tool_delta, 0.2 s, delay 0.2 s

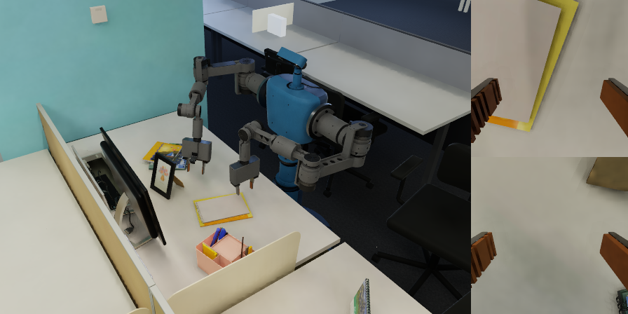R -190 1195 1635, -7 97 -23, -96 -1 29, 68. L 41 1193 1488, 1 100 2, 83 -2 56, 67. Camera 1269, 0 56 83, 100 0 0

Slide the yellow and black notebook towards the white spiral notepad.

R456606479485501549501 L559606495503502477501
